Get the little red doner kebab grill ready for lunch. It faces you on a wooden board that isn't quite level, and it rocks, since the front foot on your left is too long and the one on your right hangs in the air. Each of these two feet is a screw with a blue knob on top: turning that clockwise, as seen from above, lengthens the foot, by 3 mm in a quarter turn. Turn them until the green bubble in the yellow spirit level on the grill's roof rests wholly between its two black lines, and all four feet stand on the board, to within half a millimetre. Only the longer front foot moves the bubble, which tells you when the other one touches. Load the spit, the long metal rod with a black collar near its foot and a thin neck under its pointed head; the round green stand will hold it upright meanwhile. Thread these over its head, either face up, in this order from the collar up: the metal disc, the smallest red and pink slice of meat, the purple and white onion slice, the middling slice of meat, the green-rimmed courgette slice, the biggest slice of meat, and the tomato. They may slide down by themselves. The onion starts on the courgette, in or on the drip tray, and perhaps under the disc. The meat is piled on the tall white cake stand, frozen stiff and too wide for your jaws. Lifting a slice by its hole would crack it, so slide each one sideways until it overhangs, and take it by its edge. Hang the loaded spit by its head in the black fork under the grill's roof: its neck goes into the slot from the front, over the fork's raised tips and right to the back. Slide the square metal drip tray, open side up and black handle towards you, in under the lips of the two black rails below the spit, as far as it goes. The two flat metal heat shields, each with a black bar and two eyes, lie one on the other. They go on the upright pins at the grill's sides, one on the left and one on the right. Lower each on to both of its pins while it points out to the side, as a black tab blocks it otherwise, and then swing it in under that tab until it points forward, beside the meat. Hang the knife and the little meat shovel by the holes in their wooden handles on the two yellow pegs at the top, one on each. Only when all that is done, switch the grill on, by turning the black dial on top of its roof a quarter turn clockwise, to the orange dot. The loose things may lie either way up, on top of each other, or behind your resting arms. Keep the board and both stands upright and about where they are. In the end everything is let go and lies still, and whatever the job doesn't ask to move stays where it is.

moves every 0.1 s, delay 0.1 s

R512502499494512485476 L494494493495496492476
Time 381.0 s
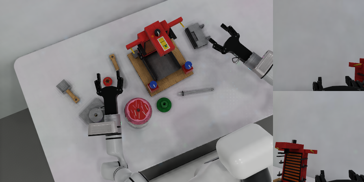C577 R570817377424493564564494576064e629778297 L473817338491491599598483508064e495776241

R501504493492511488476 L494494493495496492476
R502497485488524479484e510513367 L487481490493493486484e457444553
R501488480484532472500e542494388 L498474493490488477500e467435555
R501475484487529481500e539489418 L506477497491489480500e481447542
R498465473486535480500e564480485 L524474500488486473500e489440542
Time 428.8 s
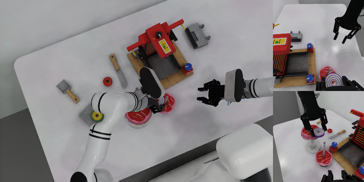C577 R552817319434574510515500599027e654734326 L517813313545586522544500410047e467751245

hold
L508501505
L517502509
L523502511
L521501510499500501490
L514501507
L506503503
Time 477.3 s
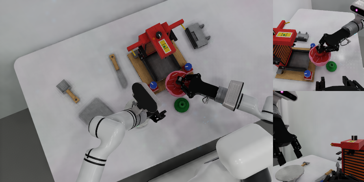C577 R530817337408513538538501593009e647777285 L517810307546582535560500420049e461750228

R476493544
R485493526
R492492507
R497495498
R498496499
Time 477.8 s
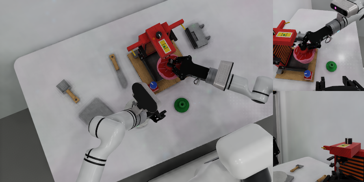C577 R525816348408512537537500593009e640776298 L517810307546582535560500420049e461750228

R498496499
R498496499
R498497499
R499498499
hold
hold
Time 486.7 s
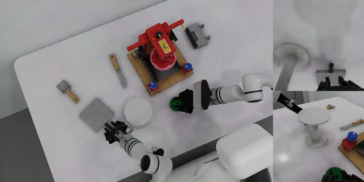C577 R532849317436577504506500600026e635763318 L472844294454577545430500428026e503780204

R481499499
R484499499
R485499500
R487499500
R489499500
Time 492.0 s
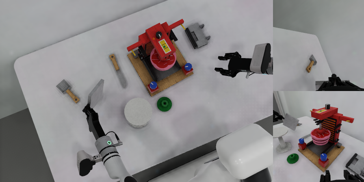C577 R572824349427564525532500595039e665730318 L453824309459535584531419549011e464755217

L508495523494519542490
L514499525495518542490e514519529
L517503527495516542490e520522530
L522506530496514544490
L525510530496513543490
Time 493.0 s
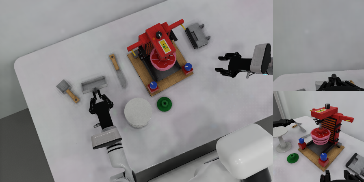C577 R572824349427564525532500595039e665730318 L461831325467508594594500533011e484773233

L504500501
L504500501
L504500502
L502499501
hold
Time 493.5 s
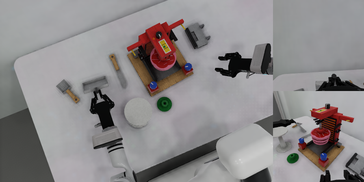C577 R572824349427564525532500595039e665730318 L461831325468508594595500532011e483772233

hold
L502505495492500498507
L504511490485500496500
L501514487482500493500
L499513486482499493500
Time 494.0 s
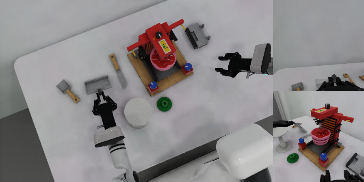C577 R572824349427564525532500595039e665730318 L464834323469522593595501531012e476767232

L499512486482499493500
L499512487482500493500
L499511488483499494500
L499511489483499494500
L502512490482499493500
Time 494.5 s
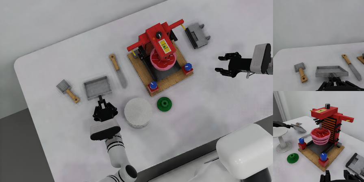C577 R572824349427564525532500595039e665730318 L465840316473553581595501531012e464752233

L501511491482500494500
L502511492483500494500
L502512492483500494500
L502512494485500494500
L502511496487500495500
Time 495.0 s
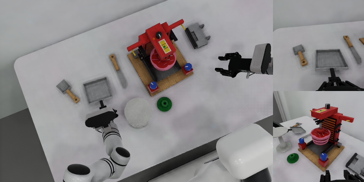C577 R572824349427564525532500595039e665730318 L466847311480577560595501531012e460738244

L502508498491500497500e507484524
L502506499495499498500
L503507499497500498500
L503508498497500498500
L502508497497500499500
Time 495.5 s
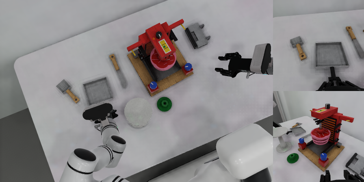C577 R572824349427564525532500595039e665730318 L466851310483585550595500532012e463733252

L503508497
L503507497498500499500
L502504497498500499514
L502502498499500499508
L501501500500500499505
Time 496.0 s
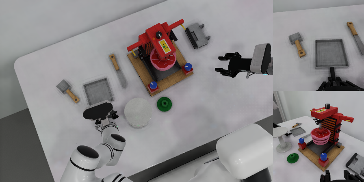C577 R572824349427564525532500595039e665730318 L467854309484586547595501532021e464733254

hold
hold
hold
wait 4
L499499504491500497500
L497499508483500494500
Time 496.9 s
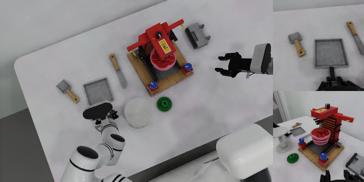C577 R572824349427564525532500595039e665730318 L467854309486589543595500531019e468731258

L496498513484500495500
L498500515487501496500
L507501512493502497494
L510501509498503499494
L505502499499501499487
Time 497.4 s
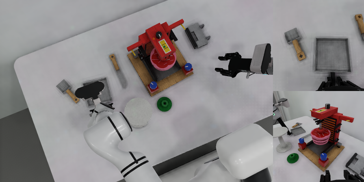C577 R572824349427564525532500595039e665730318 L466855312492597524595500532014e483724275

L499500500500500500491
L499500500500500500494
L500500501500500500494
L500500501500500500495
hold
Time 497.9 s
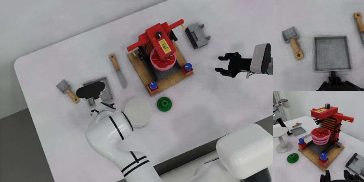C577 R572824349427564525532500595039e665730318 L466855312492597524595500532011e483724275

hold
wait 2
L500486500
L501471500501500500490
L504454501506498494490
L508445500510496487490
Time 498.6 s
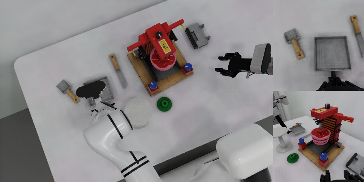C577 R572824349427564525532500595039e665730318 L469846312497596527595495531011e480716271

L508442498511493485490
L513444497511494486490
L530455497508497489490
L538465497506498493490
L550477500503501497490
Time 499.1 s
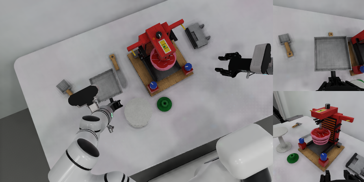C577 R572824349427564525532500595039e665730318 L482822311515590541589470534011e467700255

L552486500501502500490
L556491500501503501490
L559493499501503502490
L558494498500503502490e524500529
L559494499500505502490e533498535
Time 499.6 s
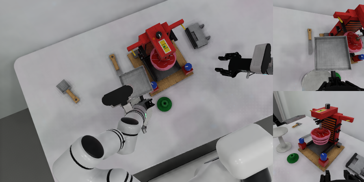C577 R572824349427564525532500595039e665730318 L507817311514589543590470533011e471698259

L560496501500506504490
L561499499498503503490
L558512497495499504490
L554522497493495505490
L544537497491492507490
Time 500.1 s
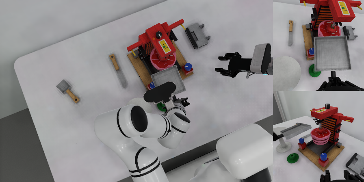C577 R572824349427564525532500595039e665730318 L537819312508592537591478536011e497701277

L535547497489489508490
L520548500491491508490
L512545502493494507490
L498542507494498508490
L492540509495500508490
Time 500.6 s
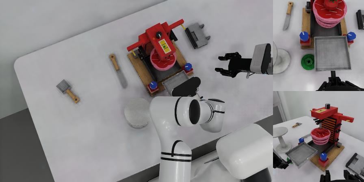C577 R572824349427564525532500595039e665730318 L546841315491596525588496548011e523715284

L493524504497499505490
L499510497
L500502498
hold
hold
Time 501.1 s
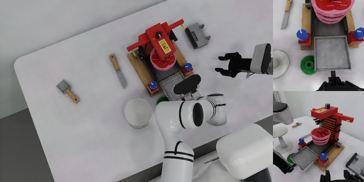C577 R572824349427564525532500595039e665730318 L544847316487597522587501549011e526723284

L500490500
L500479500
L500493502
L499514502
L500515499
L501506498
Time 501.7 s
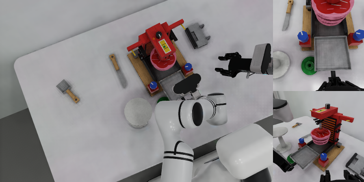C577 R572824349427564525532500595039e665730318 L544846316486597522587501549011e526722284

hold
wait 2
L499500503
L498499504
L497499505501500499490
L496500506
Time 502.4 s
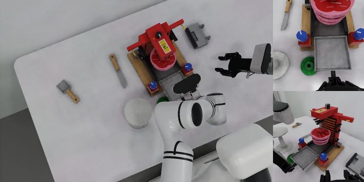C577 R572824349427564525532500595039e665730318 L544847317487597523588501548011e525724284

L496500505
L497500506
L496500506
L497500505500498499490
L499500502
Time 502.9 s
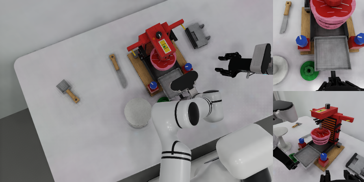C577 R572824349427564525532500595039e665730318 L542847320487596523588500548011e523724284

hold
hold
hold
L494500512
L487500524
L489499518
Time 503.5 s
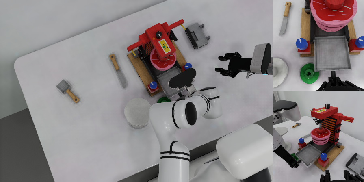C577 R572824349427564525532500595039e665730318 L539847325488597523588500548011e522726284

L492500514
L491500516500500501490
L489500518
L495501509
L496501507
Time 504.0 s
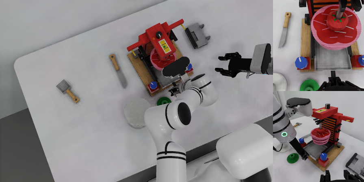C577 R572824349427564525532500595039e665730318 L535846332487596524587500549011e519730284

L496501507
L495501508
L497501506
L497501505
L497501504
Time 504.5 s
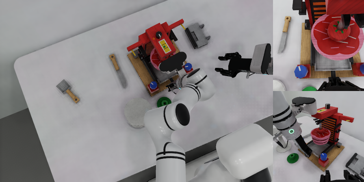C577 R572824349427564525532500595039e665730318 L533846336487596524587500549011e519732283

L497501505
L498501504
hold
hold
hold
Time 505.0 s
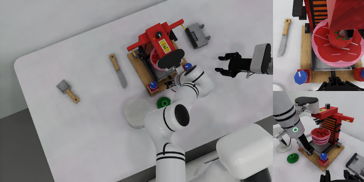C577 R572824349427564525532500595039e665730318 L532847338487596524587500549011e519734283

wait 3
L500501501
L499501503
L498501505
L497500505
L497500503
